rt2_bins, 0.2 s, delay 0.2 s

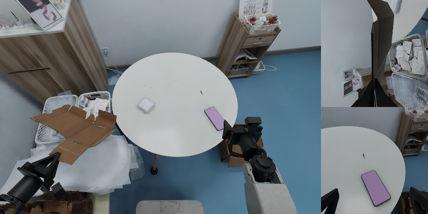R 450 -256 234, 93 -3 -36, -3 -100 0, 89. L 308 417 283, 89 -32 -31, -30 10 -95, 2. Base. Camera 165 60 834, 52 0 -85, -1 -100 0

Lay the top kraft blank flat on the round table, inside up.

0 128 128 128 128 128 128 3 128 128 128 128 128 128 255 136 127 124
